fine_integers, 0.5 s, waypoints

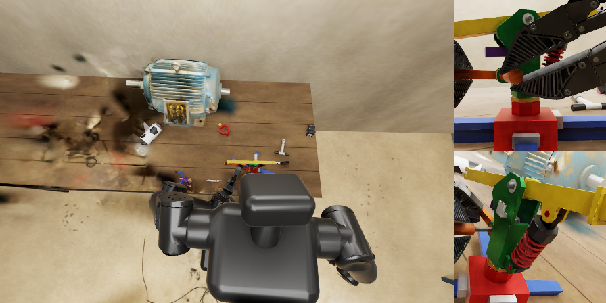R 250 -25 87, 69 63 -36, 0 -50 -87, 13. L 291 35 84, 92 -39 -5, -4 4 -100, 10. Camera 50 92 1179, 29 2 -96, 8 -100 0
25025,-2550,8734,-19759,4564,-7839,1261,29064,3522,8407,-10042,15469,-14555,989

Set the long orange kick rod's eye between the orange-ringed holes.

25210,-2456,8693,-19763,4550,-7788,0,29162,3622,8406,-10044,15450,-14544,0
